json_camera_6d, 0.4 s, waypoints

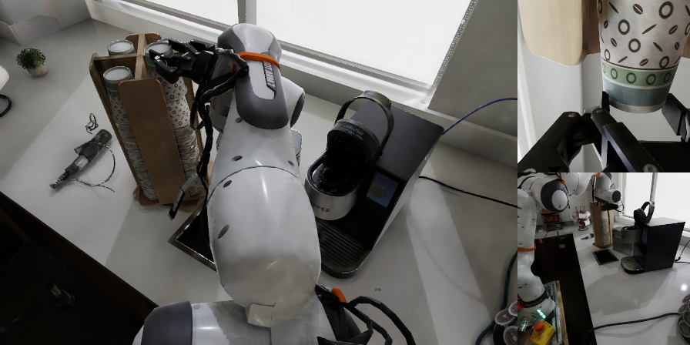R -210 -269 727, -82 -45 35, -57 61 -55, 55. Camera 866, 0 -66 -75
{"arm": {"position": [-0.210, -0.269, 0.727], "rotation": [-0.037, 0.650, 0.759, -0.567, 0.611, -0.552], "gripper": 0.055}}

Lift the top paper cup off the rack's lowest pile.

{"arm": {"position": [-0.210, -0.285, 0.705], "rotation": [-0.035, 0.653, 0.757, -0.570, 0.609, -0.551], "gripper": 0.055}}
